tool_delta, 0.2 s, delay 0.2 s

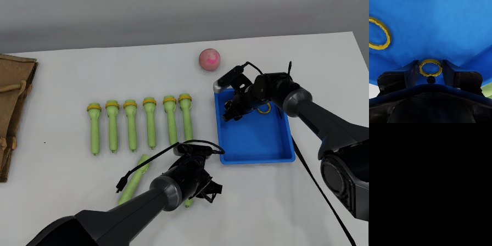R 149 732 355, -19 95 24, -76 1 -65, 39. L 22 732 131, 3 99 10, -98 1 20, 27. Camera 747, 0 92 39, 100 0 0

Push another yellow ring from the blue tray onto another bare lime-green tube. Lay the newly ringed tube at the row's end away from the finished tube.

R496503503500499499461 L498503500500500501473
